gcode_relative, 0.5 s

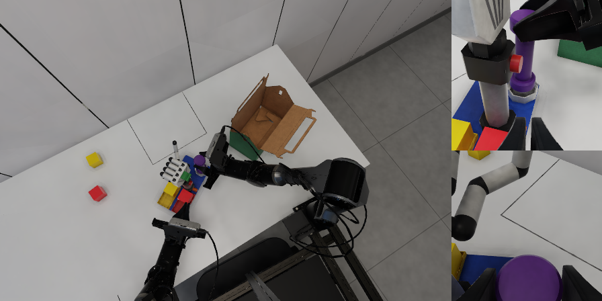R 345 -37 153, 69 53 -50, 61 -79 1, 40. L 230 74 159, 67 -65 -37, -69 -72 1, 3. Camera 79 19 1038, 27 -16 -95, -51 -86 0

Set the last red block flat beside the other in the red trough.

T1 G91 G1 X0.0 Y1.0 Z-13.8 A0.0 B0.0 C0.0 S0.0
T2 G91 G1 X0.0 Y0.0 Z0.0 A0.0 B0.0 C0.0 S3.4
